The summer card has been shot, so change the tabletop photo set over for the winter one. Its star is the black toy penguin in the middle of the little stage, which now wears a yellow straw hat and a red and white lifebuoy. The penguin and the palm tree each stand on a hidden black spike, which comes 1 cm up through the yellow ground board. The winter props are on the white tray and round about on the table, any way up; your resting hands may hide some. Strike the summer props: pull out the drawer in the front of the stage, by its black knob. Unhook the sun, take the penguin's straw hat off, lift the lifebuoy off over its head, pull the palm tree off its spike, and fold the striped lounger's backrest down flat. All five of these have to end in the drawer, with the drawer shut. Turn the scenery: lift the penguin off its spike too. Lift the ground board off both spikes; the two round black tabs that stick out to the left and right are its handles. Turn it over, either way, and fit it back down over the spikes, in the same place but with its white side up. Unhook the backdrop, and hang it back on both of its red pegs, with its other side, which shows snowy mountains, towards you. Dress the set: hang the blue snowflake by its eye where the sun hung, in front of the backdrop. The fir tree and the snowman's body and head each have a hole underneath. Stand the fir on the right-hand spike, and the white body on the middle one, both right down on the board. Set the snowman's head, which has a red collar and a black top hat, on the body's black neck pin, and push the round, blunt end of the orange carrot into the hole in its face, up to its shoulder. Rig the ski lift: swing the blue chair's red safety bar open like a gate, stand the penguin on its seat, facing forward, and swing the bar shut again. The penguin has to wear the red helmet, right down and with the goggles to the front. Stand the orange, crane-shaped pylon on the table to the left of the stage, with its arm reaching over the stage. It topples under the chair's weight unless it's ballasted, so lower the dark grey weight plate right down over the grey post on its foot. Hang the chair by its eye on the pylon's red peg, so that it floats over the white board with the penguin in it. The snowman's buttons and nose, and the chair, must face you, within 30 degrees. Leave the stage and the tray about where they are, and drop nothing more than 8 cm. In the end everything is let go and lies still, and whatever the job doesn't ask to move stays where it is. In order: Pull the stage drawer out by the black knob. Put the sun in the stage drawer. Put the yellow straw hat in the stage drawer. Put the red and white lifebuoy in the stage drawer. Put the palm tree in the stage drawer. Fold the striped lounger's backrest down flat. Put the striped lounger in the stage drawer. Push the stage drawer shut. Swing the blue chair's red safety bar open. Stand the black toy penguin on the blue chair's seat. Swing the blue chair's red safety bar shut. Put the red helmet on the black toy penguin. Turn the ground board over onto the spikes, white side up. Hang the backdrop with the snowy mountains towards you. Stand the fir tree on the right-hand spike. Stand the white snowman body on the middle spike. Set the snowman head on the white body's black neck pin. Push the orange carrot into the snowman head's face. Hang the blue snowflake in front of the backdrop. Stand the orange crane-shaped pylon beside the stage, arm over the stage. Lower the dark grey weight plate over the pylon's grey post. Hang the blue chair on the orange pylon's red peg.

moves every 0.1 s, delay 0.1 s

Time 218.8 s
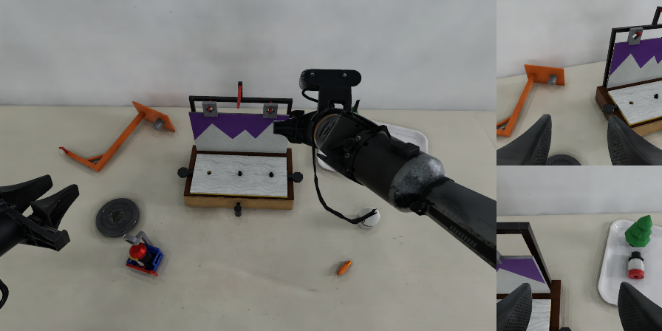C555 R536606353504566575600500494063 L431599315535534588593500463042

R529517518498498500500
R524521524497498500500
R520523528496498500500
R517522532497498500500
R515520535497498501500
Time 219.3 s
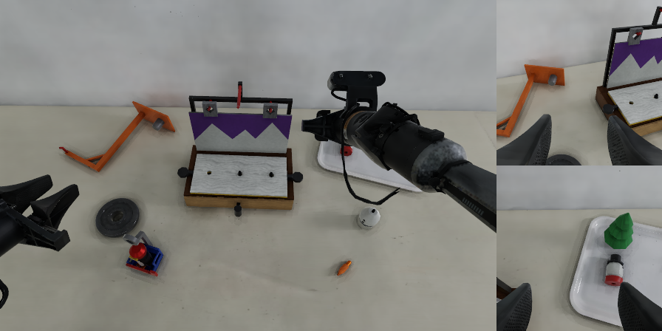C555 R549614361503570572600500496063 L431599315535534588593500463042

R514520535
R517520534498499500500
R520521533497499500500
R522520531497499500500
R524521526496499500500
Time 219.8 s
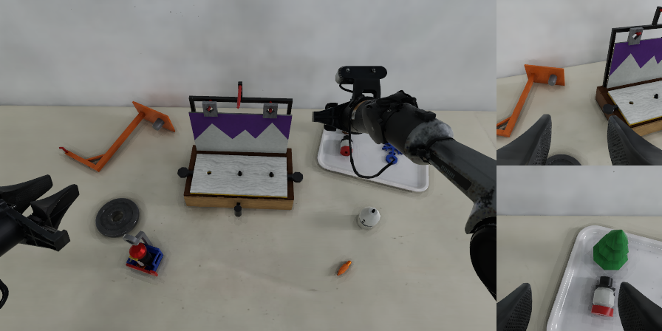C555 R556623373502572569600500498063 L431599315535534588593500463042

R523519521497499500500
R520516517497499500500
R516513514
R510508509
R506508508
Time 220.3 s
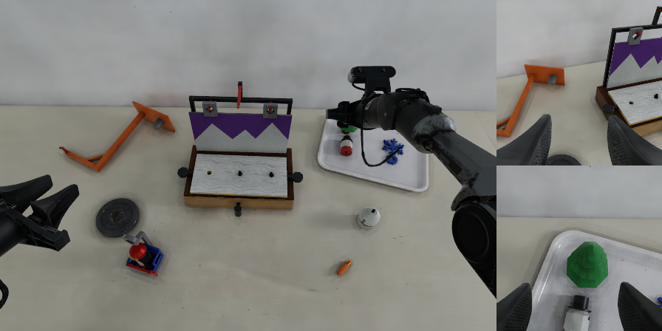C555 R566631382501575566600500499063 L431599315535534588593500463042

R504508508
R504508508
R505507507499500500500
R505507507
R505506507
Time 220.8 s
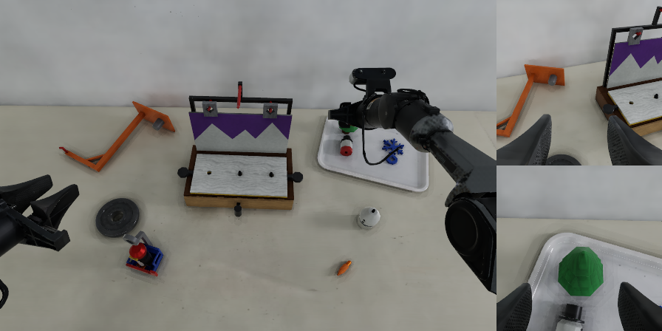C555 R567633384501575566600500499063 L431599315535534588593500463042

R504506507
R503505505
R502503503
R501502502
hold
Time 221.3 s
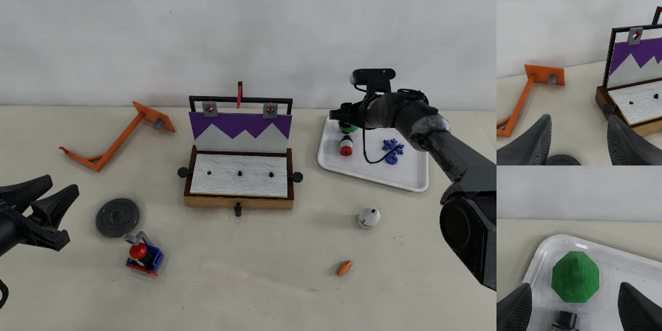C555 R569636386501575566600499500063 L431599315535534588593500463042

hold
hold
hold
hold
hold
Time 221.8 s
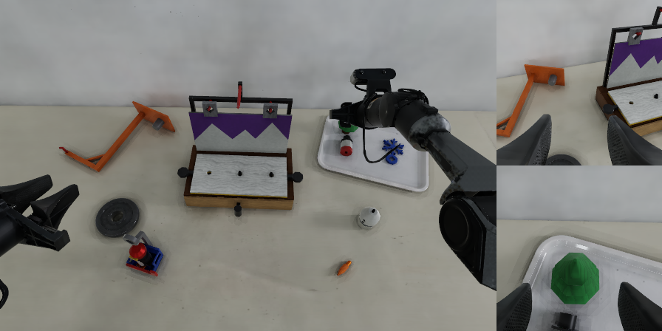C555 R569636387501575566600500499063 L431599315535534588593500463042

hold
R500505504499502500500
R499510508499503501500
R499514510499503501500
R498514510
R498511508
R498508507
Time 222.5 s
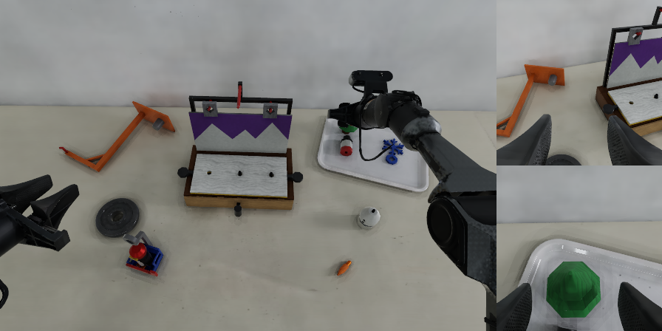C555 R569640390501576565600501496063 L431599315535534588593500463042

R497506506
R497505506
R498505504
R498504504
R498504504
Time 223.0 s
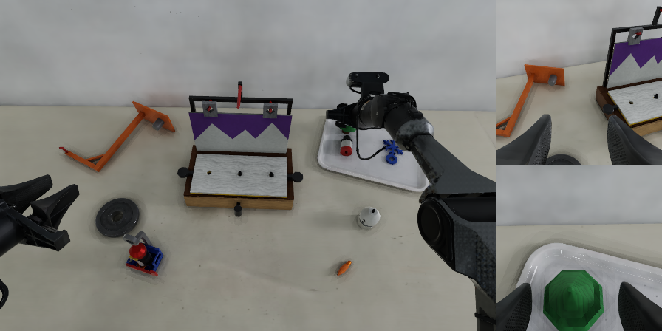C555 R569643392502576565600501496063 L431599315535534588593500463042

R498503503
R498503502
R498502501
R498501501
R498500500
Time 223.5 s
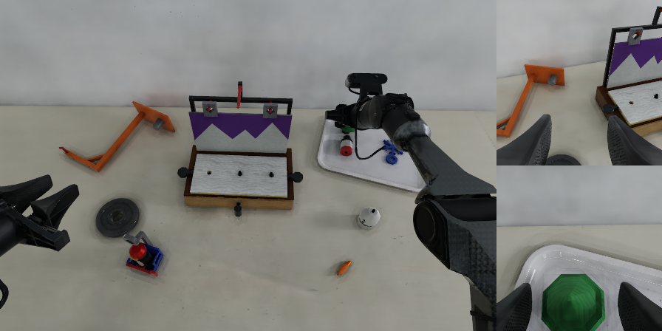C555 R569645393502576565600501496063 L431599315535534588593500463042

R498499500
R498499500500500499494
R498499500500500499494
R498499500500500500489
R497499500501500500489
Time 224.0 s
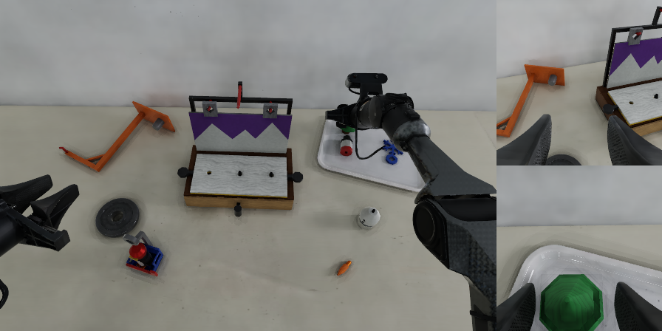C555 R570645394502576565600501496058 L431599315535534588593500463042

R498500500500500500489
R498500500500500500489
R499500500500500500489
R500500500500500500489
R500500500500500500489
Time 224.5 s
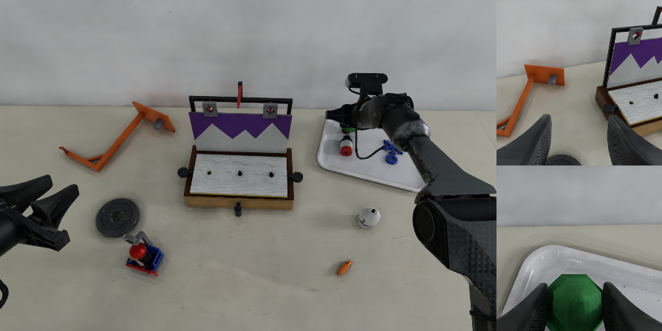C555 R570645394502576565600501495039 L431599315535534588593500463042

R500500500500499500494
R500500500500500500494
R500500500500500500494
R499500500500500500505
hold
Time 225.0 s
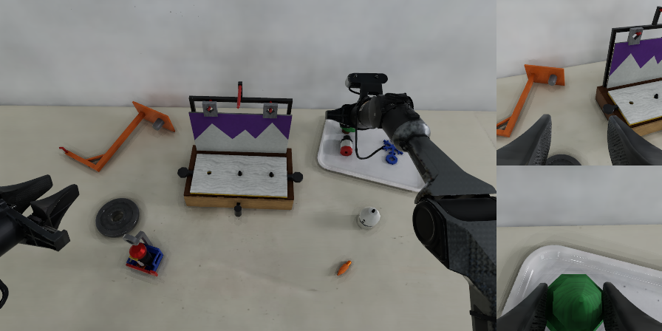C555 R570645394502576565600501495039 L431599315535534588593500463042

hold
R500491500
R500482500
R499474495
R499466492
R497459481
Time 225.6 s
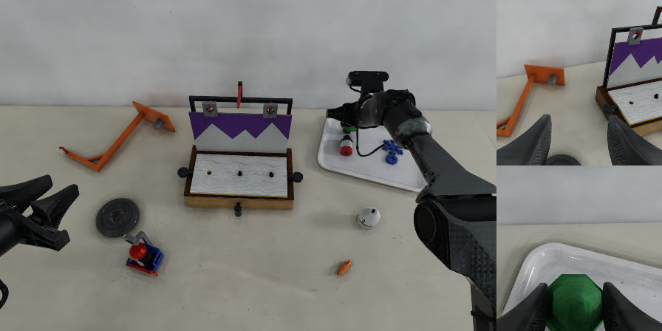C555 R570642392503577563600500495039 L431599315535534588593500463042

R495458470
R492456461
R489454458
R485453456503500501500
R481455454
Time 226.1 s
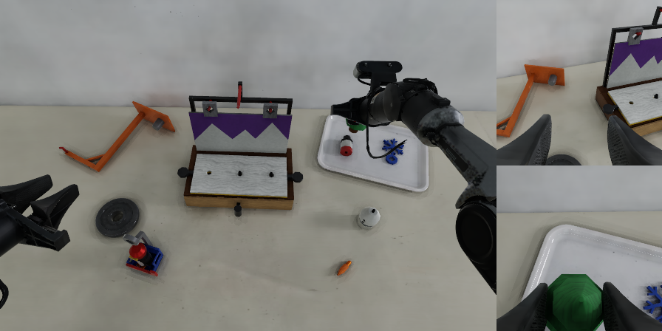C555 R566626378503578562600500496039 L431599315535534588593500463042

R477464459
R474473465
R475480470
R471487474501501501500
R468491476
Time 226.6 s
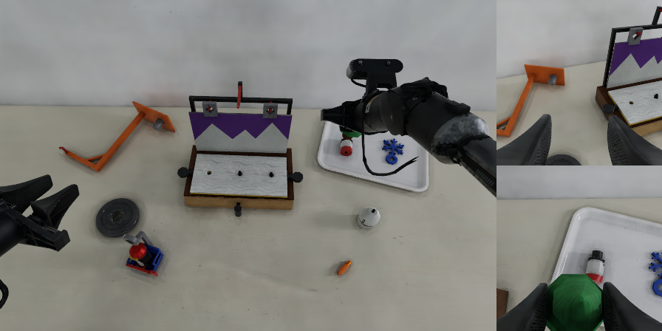C555 R556614362502577563600501496039 L431599315535534588593500463042

R466494478
R465501480
R465505482
R465507484
R465510486
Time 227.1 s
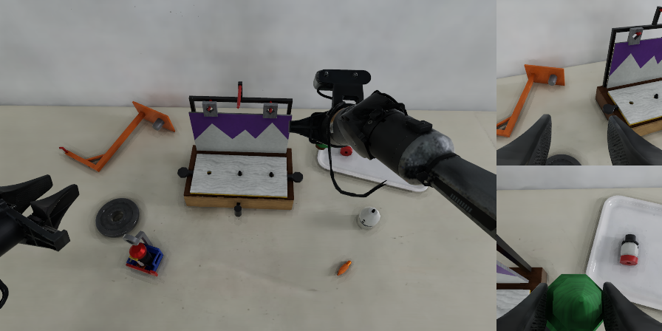C555 R542614356502577564600501495039 L431599315535534588593500463042

R465513489
R468517490
R478514493
R482510496
R484507498
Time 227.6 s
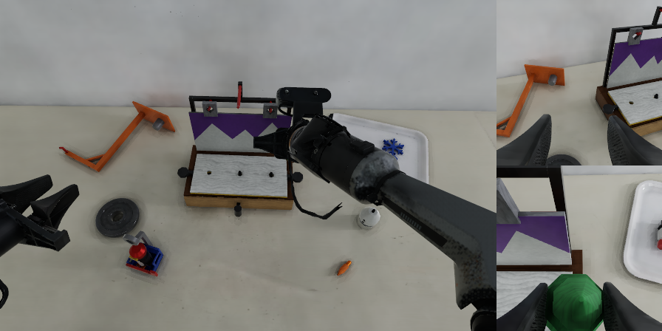C555 R525619351502577564600501495039 L431599315535534588593500463042

R485506499
R487506499
R489505499
R492504500
R493503500
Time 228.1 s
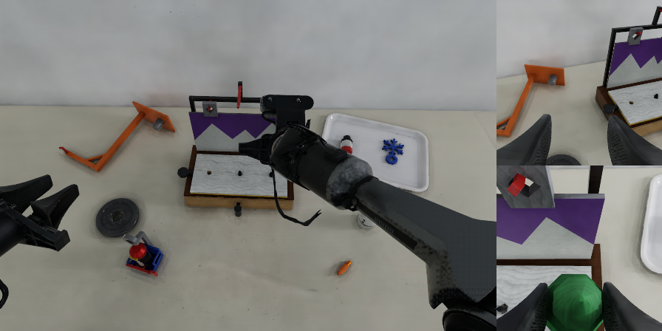C555 R519622350502577564600501495039 L431599315535534588593500463042

R494502500
R494502500
R494502500
R497502500
hold
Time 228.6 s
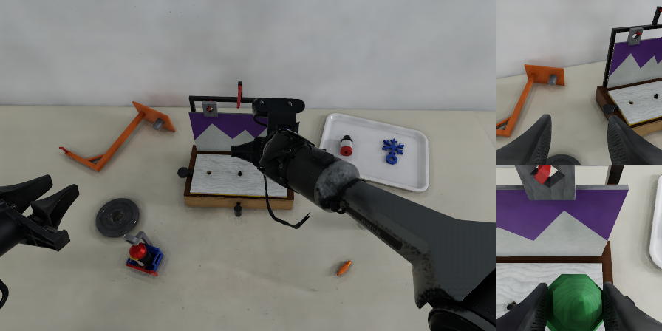C555 R517623350502576564600501495039 L431599315535534588593500463042

hold
hold
hold
hold
hold
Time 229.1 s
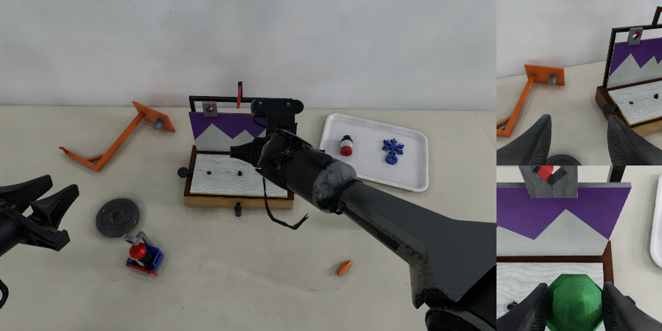C555 R516623350503576564600501495039 L431599315535534588593500463042

hold
hold
R499502501499500500500
R498505501498500500500
R498509501
R499511500
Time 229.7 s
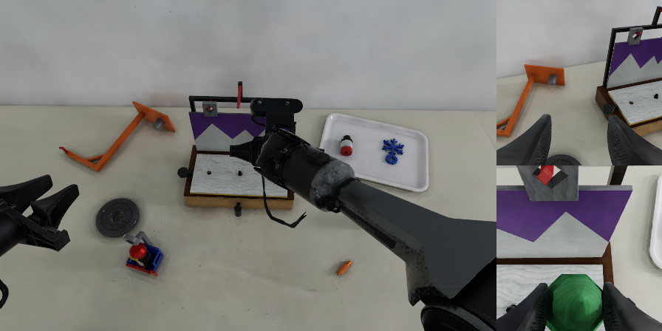C555 R516624350504577564600500494039 L431599315535534588593500463042

R499511499
R499510500
R499510500
R499511499
R499510499
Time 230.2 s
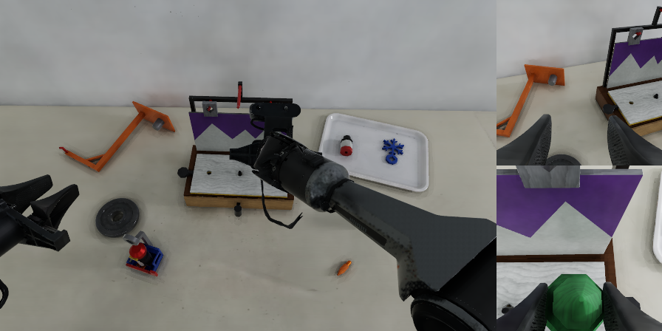C555 R516627351504577564600500494039 L431599315535534588593500463042

R499508498
R499506498
R499505498
R499504498
R499504498
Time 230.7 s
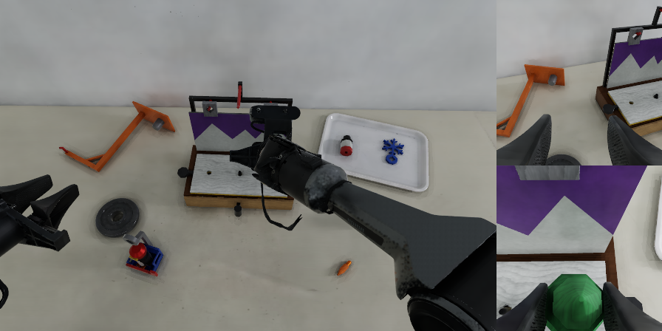C555 R516628351504577564600500494039 L431599315535534588593500463042

R500503499
R500502499
hold
hold
hold
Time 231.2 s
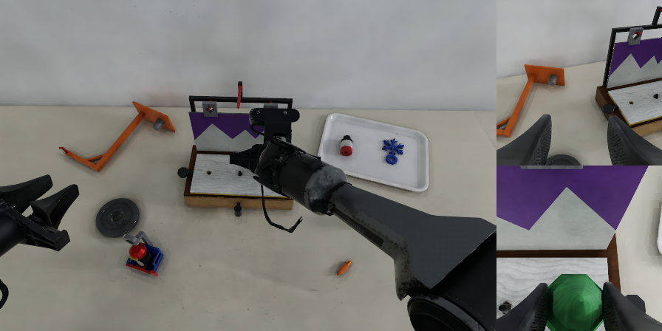C555 R516629350503577563600500494039 L431599315535534588593500463042

hold
R501500499
R502500498
R502501498
R502500499
R501500499
R501502499
R501503499
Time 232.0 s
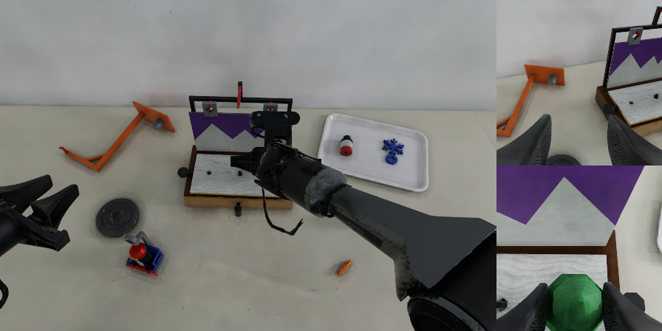C555 R516631350504577563600500495039 L431599315535534588593500463042

R501504499
R500505500
R500507500
R500506500
R499505500
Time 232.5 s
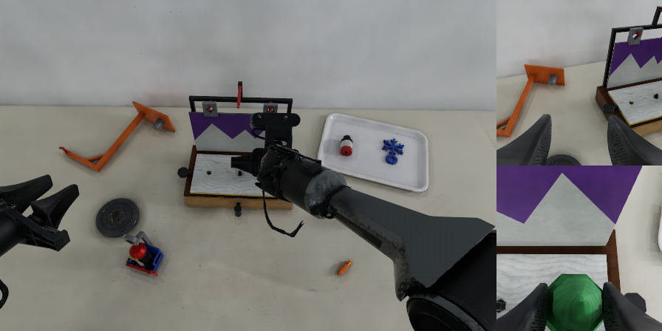C555 R516632350503577564600500495039 L431599315535534588593500463042

R499503500
R500502500
hold
hold
R499502499
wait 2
R500501500499500500516 L515503502500503500519
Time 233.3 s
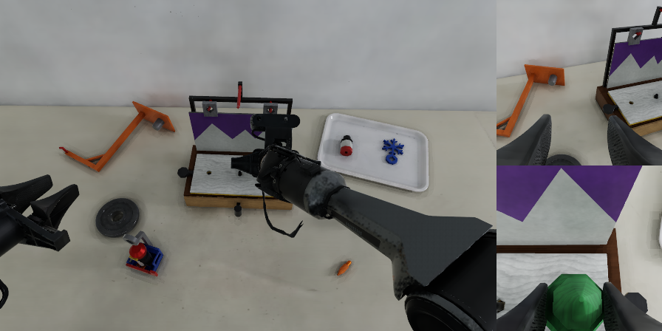C555 R516632350503577564600500495039 L431599315535534588593500463042

R500501500499499500517 L529507503500506500519
R500501500499499500510 L539511504500507501510
L541515504499507500500
L538518503498506500500
R500493496 L538519502498506500500
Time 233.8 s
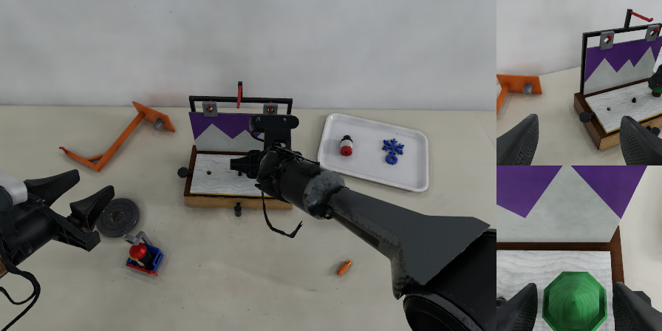C555 R516633350502578563600501496055 L444599316543531585589500455061

R501488492 L539520502498506501500
R502483488501501500500 L541520502498506501500
R503485490 L527516501498504501500
R504484489 L527515501498504501500
R506483488 L533513502499505500500
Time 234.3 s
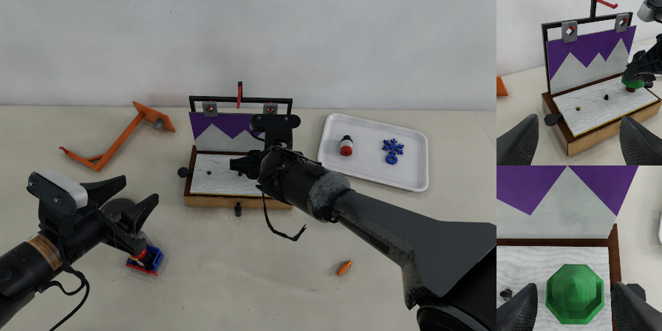C555 R516630347502578563600501496055 L459606317550533580585499448061

R508481486 L541513503500507500500
R506485489 L530507504502505500500
R513486487500499499500 L531507504502504500500
R521486484500497499500 L535509504502505500500
R526484482501495499500 L542511504502506500500
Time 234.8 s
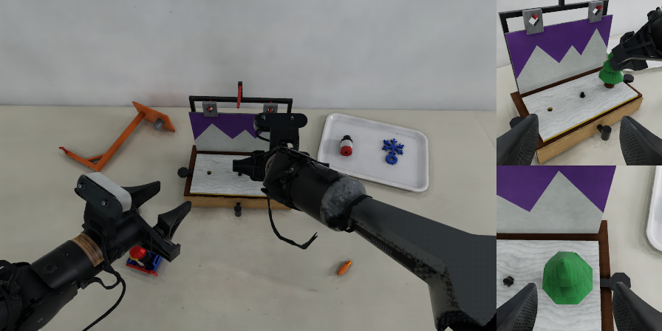C555 R518625342502577563600500496055 L472611317555535576581499442061

R519486489501496500500 L530507503502504500500
R523485489501496500500 L531507502502504499500
R528484485501495500500 L535510502502504499500
R534481482501494500500 L542512503502506499500
R525485488501496500500 L529508502502504500500
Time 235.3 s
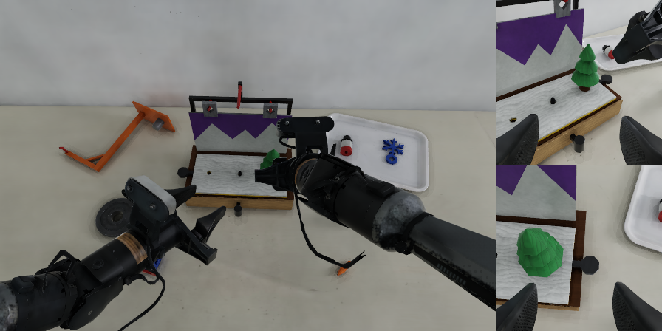C555 R526620336499578563600499503055 L485615318559535573578499437061

R524486488501496501500 L530508502502504500500
R526485485501495501500 L534511502501504500500
R531483482501494500500 L542513502501505500500
R522487487501495500500 L530509501502504500500
R520488488502496500500 L530509501502504499500
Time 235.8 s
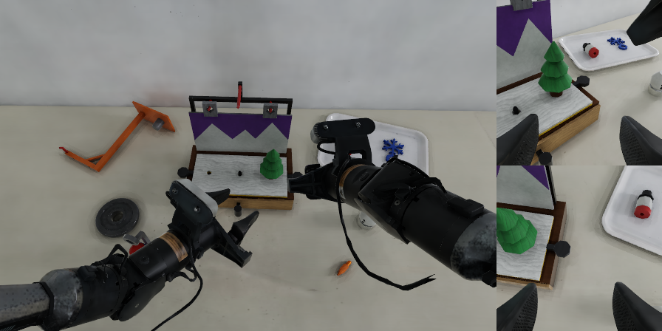C555 R538614329494578563599499511055 L500621318564535569573499432061

R521487488502495501500 L534511502502504499500
R526485486501495500500 L542514501502505499500
R518488490501496500500 L530510500501504500500
R517489490501497500500 L530510500501503500500
R520490487500497500500 L534511501501504500500
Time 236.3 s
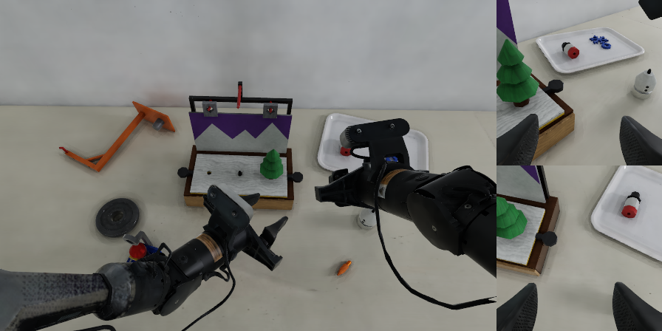C555 R546610324489577563598499518055 L513626319568534565570499428061

R525489484500496500500 L541516500501505500500
R518492488500497500500 L529513499501504501500
R517492487500496500500 L529515498500503501500
R520491486500496500500 L533517499500504501500
R524489483500495500500 L540519499500505501500
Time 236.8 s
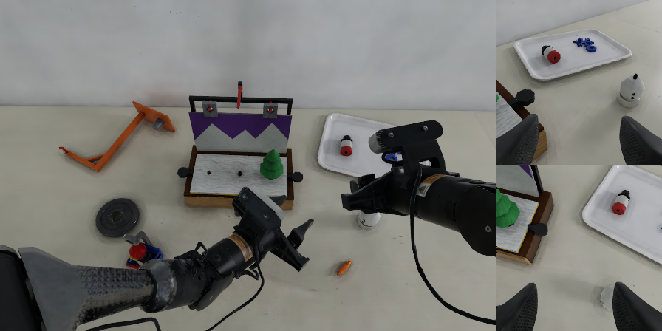C555 R553606319486577563598500522055 L526630320571532563566499425061

R517492487500496500500 L529515497500504502500
R518491486500496500500 L529515497500504502500
R522490484500495501500 L533517498500504502500
R527487480500494500500 L540519499500504501500
R517490485500495500500 L528515497500503501500
